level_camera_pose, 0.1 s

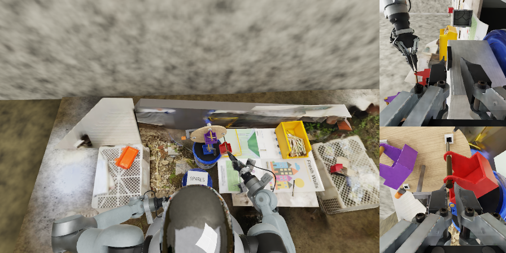R 198 1067 361, -46 26 85, 63 77 11, 9. L -22 1177 158, 97 0 24, 0 100 0, 17. Camera 1267, -1 90 44, 100 2 0
R550767340454526585563577511009 L495794289597500524500600500017

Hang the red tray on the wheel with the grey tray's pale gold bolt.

R550767341454526585563577510000 L495794289597500524499600501018
